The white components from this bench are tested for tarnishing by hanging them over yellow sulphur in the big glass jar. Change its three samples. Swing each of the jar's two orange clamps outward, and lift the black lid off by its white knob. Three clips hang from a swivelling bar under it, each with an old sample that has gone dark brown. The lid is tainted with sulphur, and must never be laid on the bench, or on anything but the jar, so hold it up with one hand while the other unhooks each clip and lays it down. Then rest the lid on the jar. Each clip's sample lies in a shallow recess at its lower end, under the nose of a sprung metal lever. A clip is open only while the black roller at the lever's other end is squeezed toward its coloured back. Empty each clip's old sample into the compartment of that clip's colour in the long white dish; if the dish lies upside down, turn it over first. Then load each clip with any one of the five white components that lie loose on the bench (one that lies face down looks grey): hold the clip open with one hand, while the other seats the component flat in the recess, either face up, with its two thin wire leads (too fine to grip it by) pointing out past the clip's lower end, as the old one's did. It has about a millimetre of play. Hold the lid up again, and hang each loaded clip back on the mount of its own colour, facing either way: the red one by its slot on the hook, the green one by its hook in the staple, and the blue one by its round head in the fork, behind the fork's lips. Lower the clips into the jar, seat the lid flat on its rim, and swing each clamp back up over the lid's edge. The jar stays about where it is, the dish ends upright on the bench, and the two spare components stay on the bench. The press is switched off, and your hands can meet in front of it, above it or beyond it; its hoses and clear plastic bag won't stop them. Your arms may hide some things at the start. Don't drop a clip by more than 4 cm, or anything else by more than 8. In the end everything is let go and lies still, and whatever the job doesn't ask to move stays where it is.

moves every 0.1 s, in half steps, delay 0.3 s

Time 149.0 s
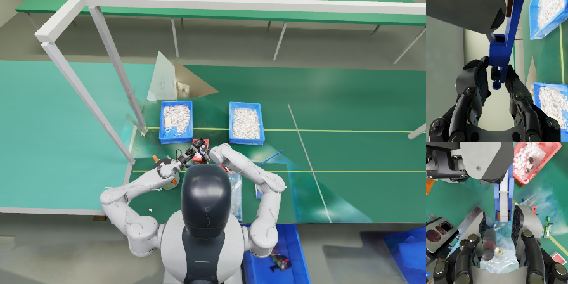C556 R495771400461584539571501570036e586743341 L486770415569498572499600504019e386746319

R504502502500502500485
R504502502500502500485
R504502502498502500490
R504502502
R504502502
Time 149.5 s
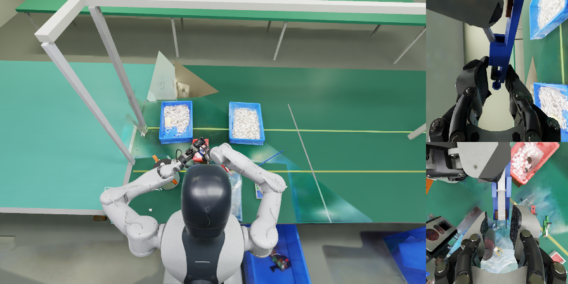C556 R495770400461583539572501570027e587742341 L486770415569498572499600504019e386746319

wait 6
R500502502
hold
R500504502
R498506500e510476501
R498510500e512472501
R505506506
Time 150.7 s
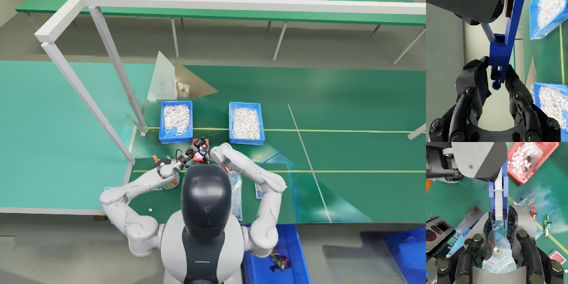C556 R496771401462584539572501569022e587742341 L486770415569498572499600504019e386746319

R502504504500500500479
R500502502500500500479
R500502500500500500486
R500502500500500500486
R500502500500500500486
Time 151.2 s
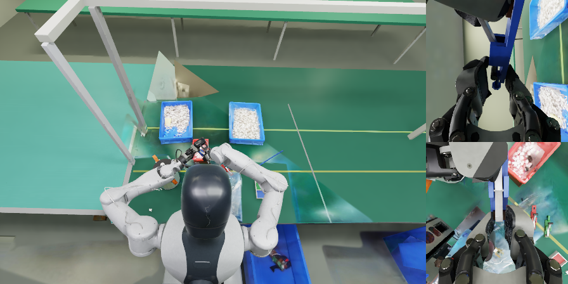C556 R495772401461584539572502569016e588739341 L486770415569498573498600504019e386746319

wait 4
R500494500
R502486498
R507486493
R511490489e520476496
R522496478e533478489
R534498473
R541502464
R542504458
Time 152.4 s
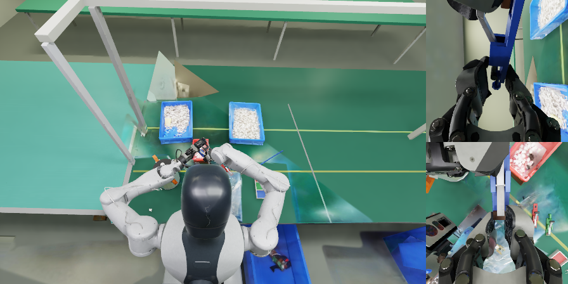C556 R497771399461584538572503569016e591737340 L486769415569498573499600504019e386746319

R553518467
R560530479500500498490e555500461
R567540484498502496490e553498459
R543526490
R541524492
